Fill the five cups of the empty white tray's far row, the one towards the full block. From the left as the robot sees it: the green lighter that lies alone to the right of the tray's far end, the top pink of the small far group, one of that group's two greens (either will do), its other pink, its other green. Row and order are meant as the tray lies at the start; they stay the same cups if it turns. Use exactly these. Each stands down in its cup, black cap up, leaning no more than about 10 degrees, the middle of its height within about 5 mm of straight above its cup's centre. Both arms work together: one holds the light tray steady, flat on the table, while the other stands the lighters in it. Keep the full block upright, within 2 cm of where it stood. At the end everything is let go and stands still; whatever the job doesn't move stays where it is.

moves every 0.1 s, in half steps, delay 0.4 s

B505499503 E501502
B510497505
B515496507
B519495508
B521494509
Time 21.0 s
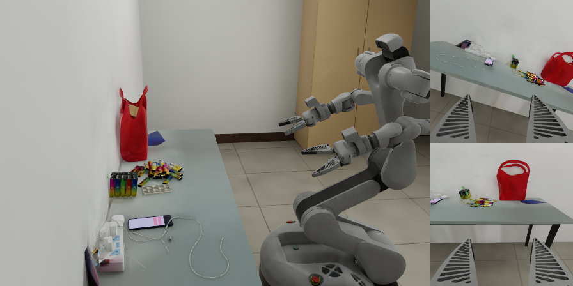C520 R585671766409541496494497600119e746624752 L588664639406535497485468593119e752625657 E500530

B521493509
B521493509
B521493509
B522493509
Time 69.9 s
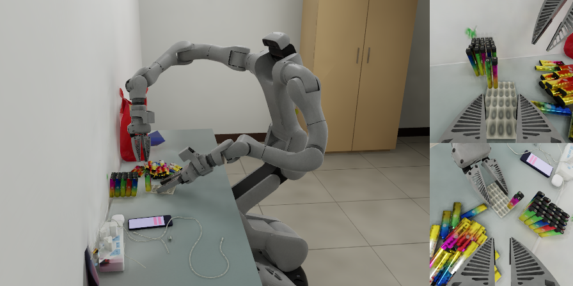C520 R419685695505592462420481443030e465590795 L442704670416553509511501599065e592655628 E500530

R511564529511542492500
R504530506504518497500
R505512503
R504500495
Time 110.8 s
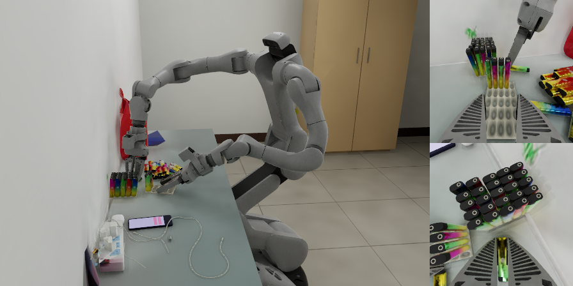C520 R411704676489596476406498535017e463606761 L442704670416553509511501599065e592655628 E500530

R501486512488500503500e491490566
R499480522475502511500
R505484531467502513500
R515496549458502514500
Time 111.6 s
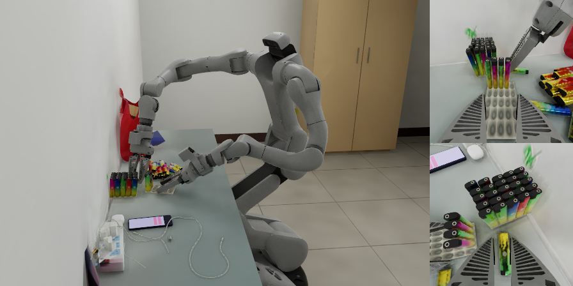C520 R414702678483589458406498535032e465609784 L442704670416553509511501599065e592655628 E500530

R506522516
R501514503
R499510502
R500506500
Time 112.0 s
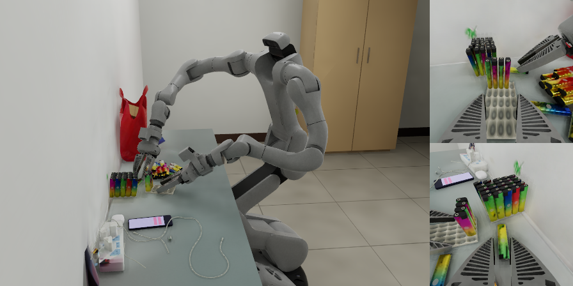C520 R416701686474572436407499536032e479614810 L442704670416553509511501599065e592655628 E500530

R500504500
R499504502500500500493
R499502502500500500493
R499502502500500500483
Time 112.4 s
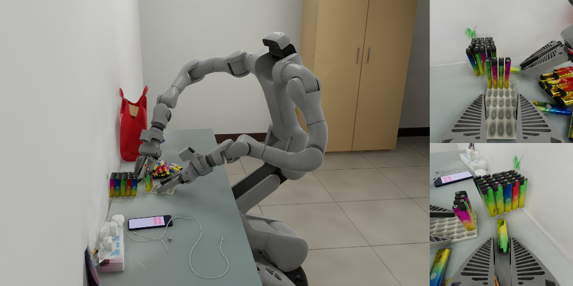C520 R416704687474572435407499536032e480615812 L442704670416553509511501599065e592655628 E500530

R499502502500500500488
R499502502500500500494
R499502502501500498494
R499502502501500498494
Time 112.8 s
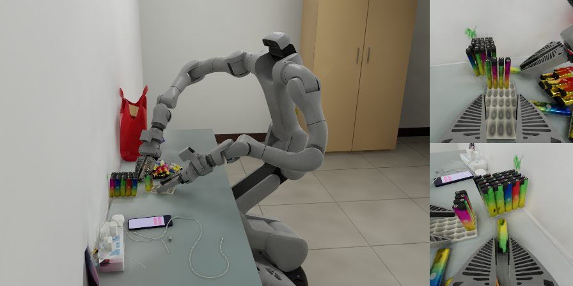C520 R416704687474571435407499536022e480615812 L442704670416553509511501599065e592655628 E500530

R499502502500500500504
hold
hold
hold
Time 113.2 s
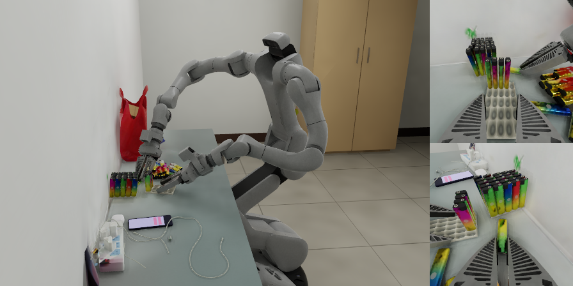C520 R416704687474571435407499536019e481615812 L442704670416553509511501599065e592655628 E500530

R500490500
R500478500
R497468501508496511500
R494464499514492522500
R492458498532468550500
R494458499549444571500
R503456495555432572500
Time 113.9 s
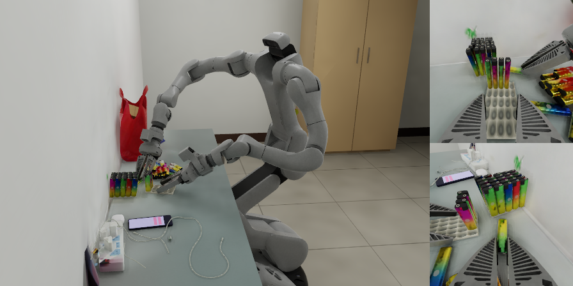C520 R417703688474572436407498536019e480614812 L442704670416553509511501599065e592655628 E500530

R506456492556430566500
R507454490554428560500e478474481
R510452489553424558500e482468487
R519462493555416557500
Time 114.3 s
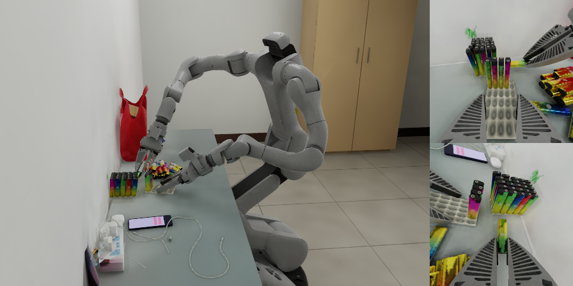C520 R415697690462576447410457503019e478610811 L442704670416553509511501599065e592655628 E500530

R525458489556406555500
R525452485551400552500
R524456487544402547500
R525468489533404542500e510474520
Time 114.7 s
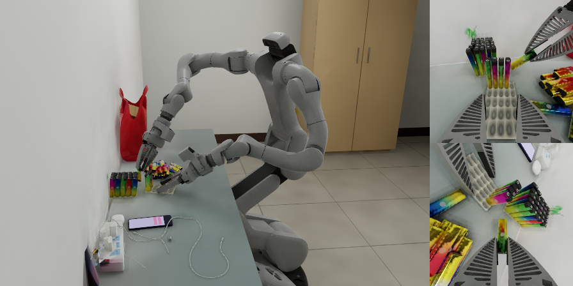C520 R417691690455577455444436447019e474604808 L442704670416553509511501599065e592655628 E500530

R528478487528402539500e508484515
R531494486522398539500
R529500480515398538500
R520508481507400541500
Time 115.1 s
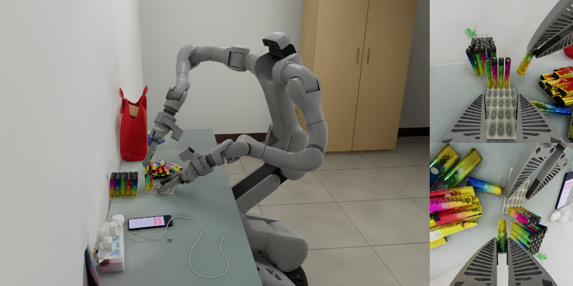C520 R425685687459577451516453413019e474595810 L442704670416553509511501599065e592655628 E500530

R517516477502398543500
R511516481496426527500
R508516484494452513500e492522488
R499512484495480502500e492520488
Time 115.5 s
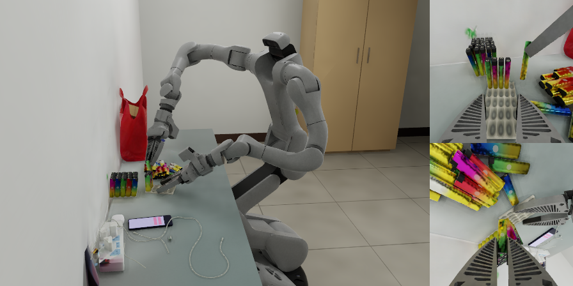C520 R431684682477574437581478445019e475592811 L442704670416553509511501599065e592655628 E500530

R496514485
R495508487
R497502488
R498496490
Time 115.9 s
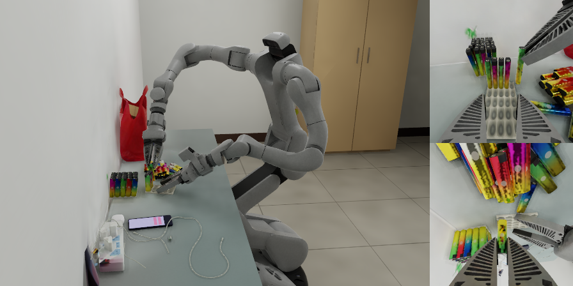C520 R433686680495570429599493486019e473594809 L442704670416553509511501599065e592655628 E500530

R500494491
R499492493
R499492493
R500496496
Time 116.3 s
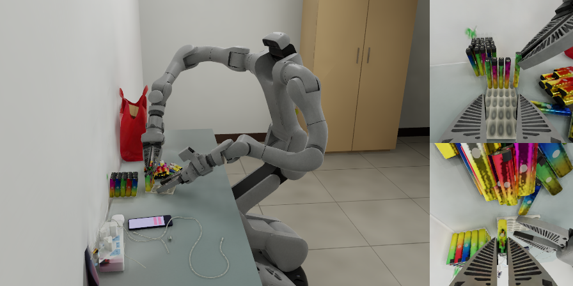C520 R432689679496570429599492487019e472595807 L442704670416553509511501599065e592655628 E500530

R500496496
hold
hold
hold
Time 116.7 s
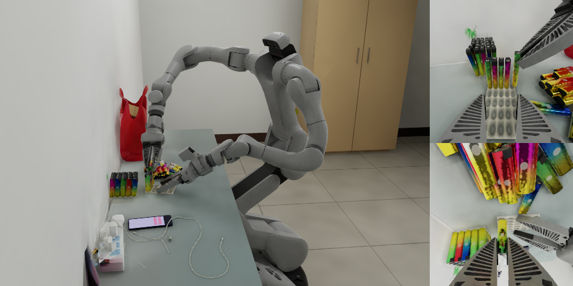C520 R432688678496570429599492487019e472595807 L442704670416553509511501599065e592655628 E500530

hold
R498508499
R499514497
R501516498
R500514500
R496510500
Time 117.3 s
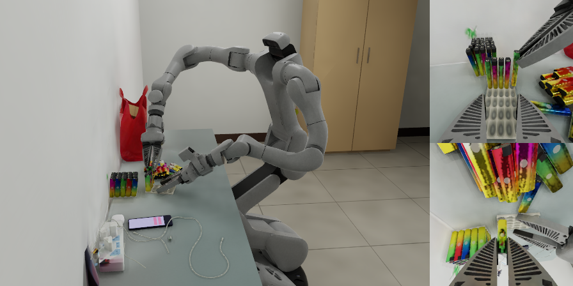C520 R432688678497570428599492488019e472595807 L442704670416553509511501599065e592655628 E500530

R494508499
R491506500
R488504503
R489504504
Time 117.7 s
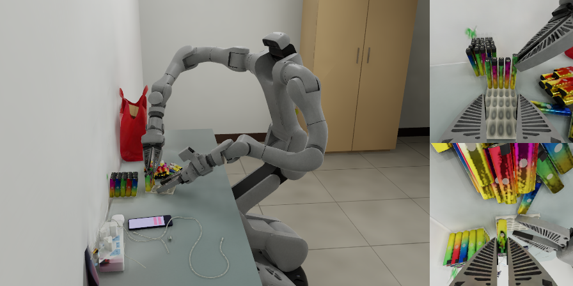C520 R433690677497569428599491488019e472596806 L442704670416553509511501599065e592655628 E500530

R495508502
R500510500
R500508500
R499506502
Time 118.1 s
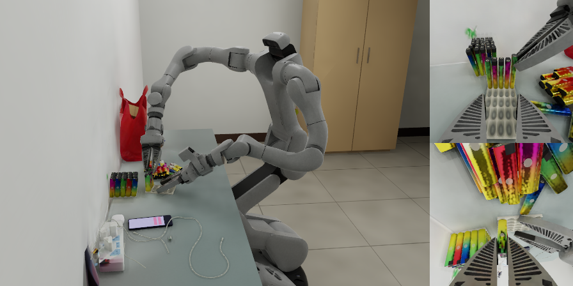C520 R431690677497570428599492487019e471596806 L442704670416553509511501599065e592655628 E500530

R499504502
R499504502
R499504502
R499504502
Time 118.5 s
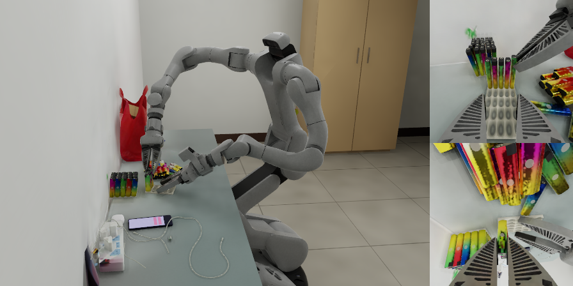C520 R431691677497569428599492487019e471596806 L442704670416553509511501599065e592655628 E500530

R499504502
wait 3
R503502499501500507500
R504504500503500512500
R506504501503500512500
R506504501501500512500
R504504502501500507514 L502502501501500498515
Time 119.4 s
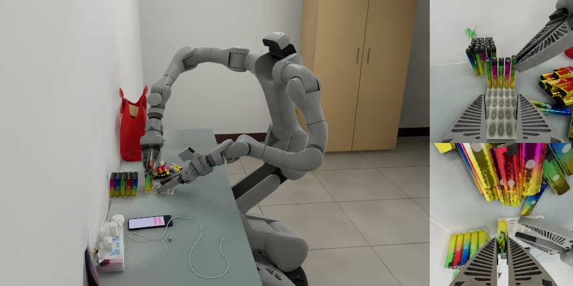C520 R431691677496570428599493488019e471597806 L442704670416553509511501599065e592655628 E500530

R501502503501500503510 L502502501501500498515
R500502504500500500506 L499498502500500500509
R501500507 L497492496
R502490519 L502478496
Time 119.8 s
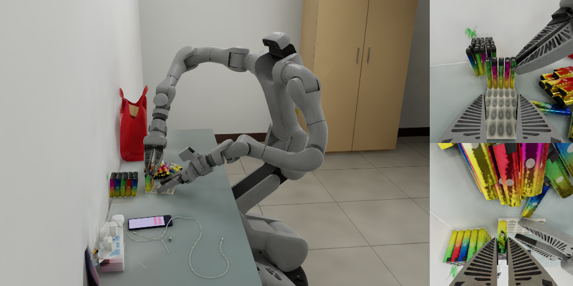C520 R433692676490570429599502488020e472597807 L442704670416553509511501599067e592655628 E500530

R504482529 L507466494
R503462546 L521450499
R505446555 L532444497
R501442549 L530454501
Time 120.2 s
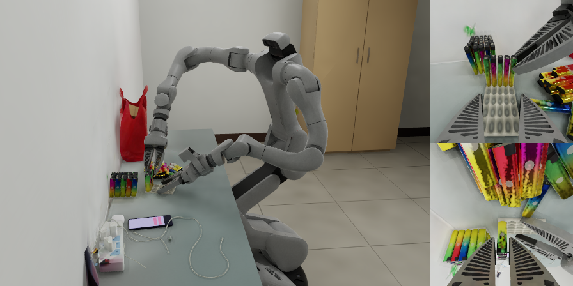C520 R433691677490569429599502488028e473596809 L442705670416554510512500599077e592654628 E500530

R499446539 L523468502
R501462527 L512482503
R498474519 L502488501
R499486511 L497492501
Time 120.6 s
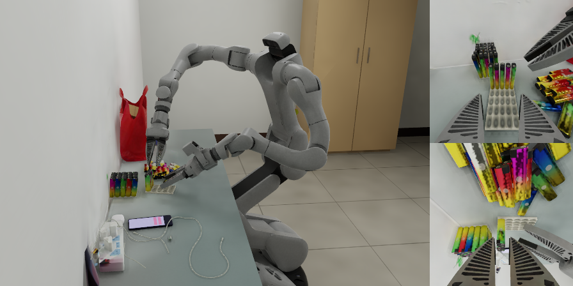C520 R434683685490569429599502488028e478594815 L447697668416554509511501599077e595653627 E500530

R499494506 L497490501
R499500502 L496490503
L496490503
L497492501
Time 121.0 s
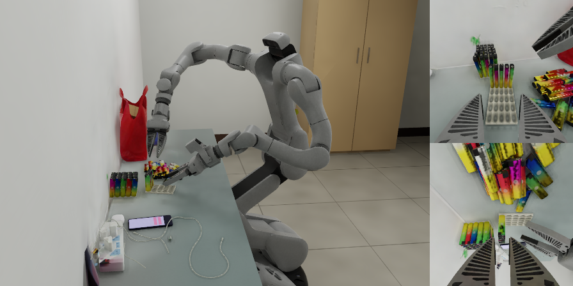C520 R435676689490569429599502488028e483593820 L450695668417554509511501599077e598653627 E500530

L497494501
L496494498
L498496499
hold
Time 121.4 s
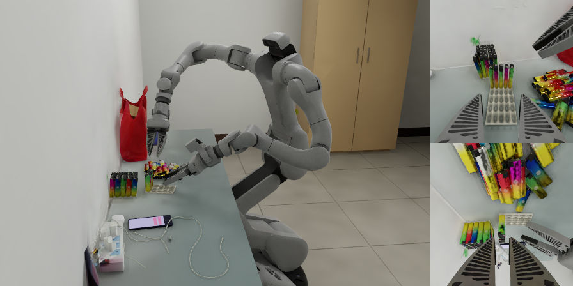C520 R435676690490569429599502488028e483593820 L450694669416554509512501599077e598653627 E500530

hold
hold
hold
hold
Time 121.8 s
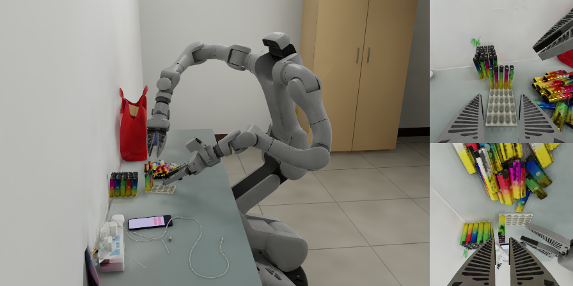C520 R435676690490570429599502488028e483593820 L449694669416554509511501599077e598653627 E500530

hold
hold
hold
hold
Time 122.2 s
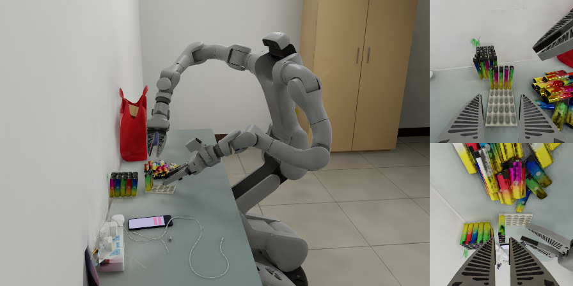C520 R435676690490570429599502488028e483593820 L449694669416553509511501599077e598653627 E500530

hold
hold
hold
hold
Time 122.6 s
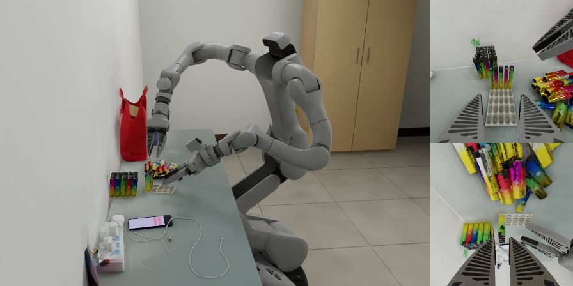C520 R435676690490570429599502488028e483593820 L449694669416553509511500599077e598653627 E500530

hold
hold
hold
hold
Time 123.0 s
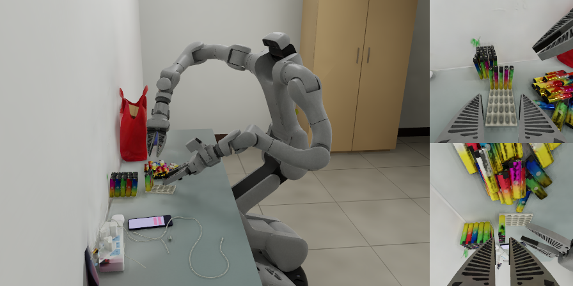C520 R435676690490570429599502488028e483593820 L449694669416553509511500599077e598653627 E500530

done
